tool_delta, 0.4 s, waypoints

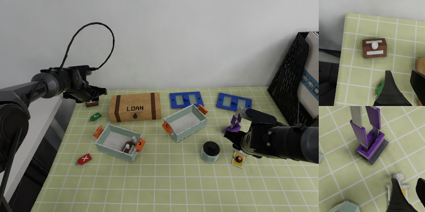R 259 514 294, 23 86 45, 87 1 -48, 29. L -274 483 489, -4 86 51, 99 -1 10, 28. Camera 567, -2 74 67, 100 3 0

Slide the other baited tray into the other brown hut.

R500495501500500499501 L530474519506499492501
